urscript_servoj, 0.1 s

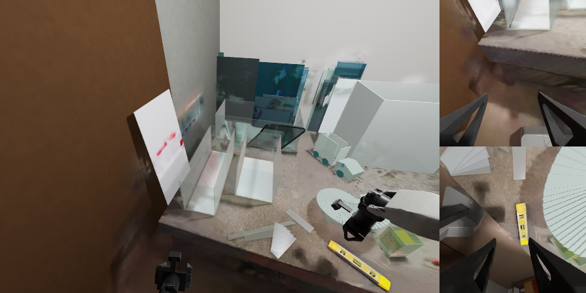R joints -77 -71 112 91 -63 -54 18, 502 -464 198, 0 1 -100, 57 -82 -1, 59. L joints -26 6 -2 -101 0 25 -4, 434 243 62, 77 5 -63, -3 -99 -11, 89. Torso joints -112. Base. Camera 153 61 907, 79 0 -61, 0 -100 0
servoj([-1.3451, -1.2316, 1.9499, 1.5801, -1.0993, -0.9485, 0.3118]) # right
rq_move(88) # right
servoj([-0.4475, 0.1026, -0.0423, -1.7603, 0.0034, 0.4347, -0.0687]) # left
rq_move(3) # left
set_torso([-0.112])
set_base([0.000, 0.000, 0.0000])

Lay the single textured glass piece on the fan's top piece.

rq_move(89) # right
set_base([0.010, 0.001, 0.0080])
